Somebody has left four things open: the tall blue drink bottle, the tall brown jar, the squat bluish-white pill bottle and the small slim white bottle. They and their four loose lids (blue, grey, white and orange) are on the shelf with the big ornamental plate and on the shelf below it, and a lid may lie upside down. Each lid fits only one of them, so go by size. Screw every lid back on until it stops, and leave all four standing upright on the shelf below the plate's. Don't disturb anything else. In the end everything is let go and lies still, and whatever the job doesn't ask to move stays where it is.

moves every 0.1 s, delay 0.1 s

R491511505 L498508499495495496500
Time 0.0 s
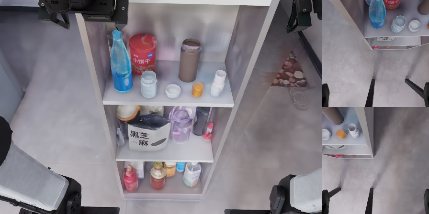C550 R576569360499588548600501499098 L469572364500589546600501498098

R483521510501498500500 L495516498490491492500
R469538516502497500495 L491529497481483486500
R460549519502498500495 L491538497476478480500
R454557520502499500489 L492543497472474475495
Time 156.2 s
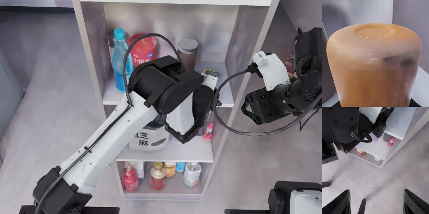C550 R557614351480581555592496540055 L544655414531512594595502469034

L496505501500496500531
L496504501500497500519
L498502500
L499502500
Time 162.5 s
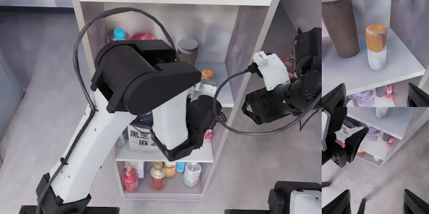C550 R557614351480581555592496539055 L533641382526529592596502472064

done
